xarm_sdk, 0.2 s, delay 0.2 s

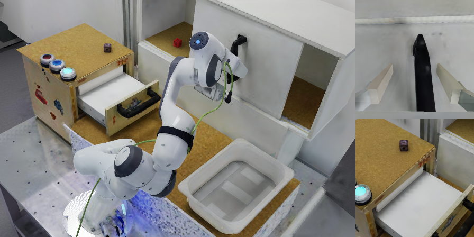R 528 -181 394, 74 -1 -67, 3 100 2, 78. Camera -639 -867 1262, 59 48 -65, 67 -74 6
arm.set_servo_cartesian([528.0, -180.6, 393.7, 178.3, 47.7, 177.1])
arm.set_gripper_position(835)

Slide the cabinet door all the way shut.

arm.set_servo_cartesian([538.9, -165.7, 397.9, 180.0, 50.0, 179.6])
arm.set_gripper_position(209)
